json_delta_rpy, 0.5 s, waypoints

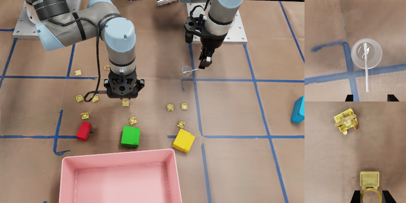R 410 -25 37, 0 1 -100, 1 -100 -1, 24. L 294 256 85, 0 -2 -100, -99 16 0, 36. Camera 866 16 804, -49 6 -87, 2 100 6

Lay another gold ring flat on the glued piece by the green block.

{"right": {"position": {"x": 12.6, "y": 0.2, "z": -16.1}, "rotation": {"roll": 0.0, "pitch": 0.1, "yaw": 0.0}, "grip": 0.17}}
